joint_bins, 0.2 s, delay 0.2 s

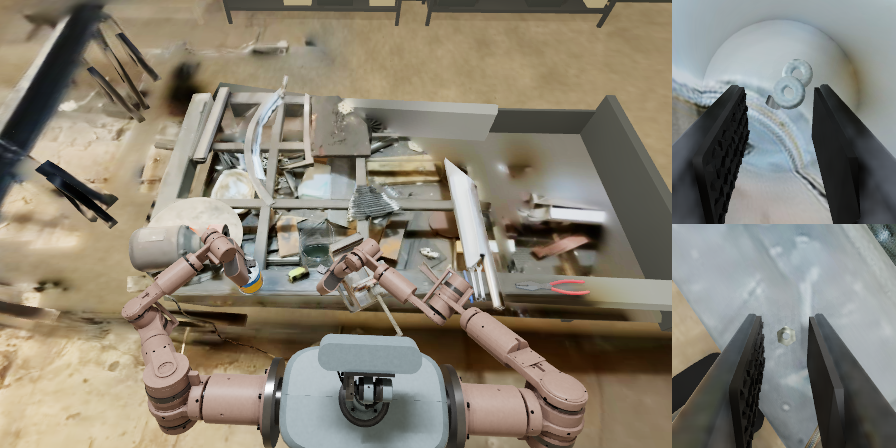R joints -38 114 41 -35 30 65 -12, 473 122 21, 20 32 -92, 85 -53 0, 19. L joints 30 53 -23 -85 -71 84 27, 469 408 54, 5 -14 -99, -94 -34 0, 28. Camera -89 38 1318, 54 3 -84, 4 -100 -1

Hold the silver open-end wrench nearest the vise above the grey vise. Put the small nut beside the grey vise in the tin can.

129 117 123 98 133 148 138 60 120 124 124 120 122 139 124 84
